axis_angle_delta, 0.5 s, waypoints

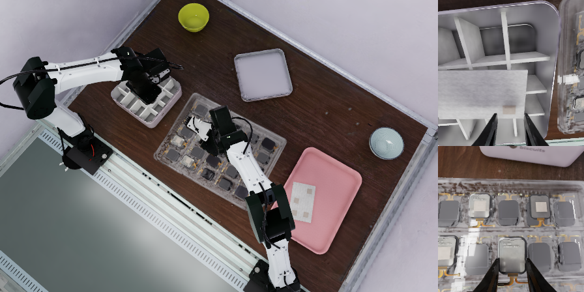R 249 68 39, -2 53 -85, 99 10 5, 33. L 245 297 83, 5 -2 -100, -11 -99 2, 32. Camera -17 -179 1175, 23 16 -96, 58 -81 0

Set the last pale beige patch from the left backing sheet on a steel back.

right position: -0.2 0.0 -0.3; rotation: -0.40 0.91 -0.15 1.3; gripper: 2.3
left position: 0.0 0.0 0.0; rotation: 0.00 0.14 0.99 0.2; gripper: 3.2
